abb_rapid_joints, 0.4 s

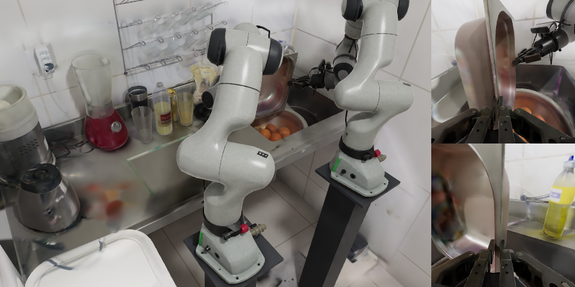R joints -38 33 -4 -127 101 112 -155, 557 -511 90, 82 48 -32, 49 -87 -5, 13. L joints -50 41 13 -105 -131 130 151, 549 -251 119, 26 -91 -33, -97 -25 -7, 6. Camera -529 694 962, 64 -44 -63, -56 -83 1
T_ROB_R: MoveAbsJ [-38.2,32.7,-3.6,-126.6,100.9,112.3,-154.7], vmax, fine, tool0;
T_ROB_R: g_MoveTo 12.9;
T_ROB_L: MoveAbsJ [-49.7,41.1,13.5,-105.5,-130.9,130.1,150.9], vmax, fine, tool0;
T_ROB_L: g_MoveTo 5.9;

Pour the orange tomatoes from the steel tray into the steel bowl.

T_ROB_R: MoveAbsJ [-28.2,21.8,-5.6,-126.6,81.7,131.4,-125.3], vmax, fine, tool0;
T_ROB_R: g_MoveTo 0.5;
T_ROB_L: MoveAbsJ [-45.2,41.1,11.5,-103.8,-117.3,127.1,122.4], vmax, fine, tool0;
T_ROB_L: g_MoveTo 0.5;
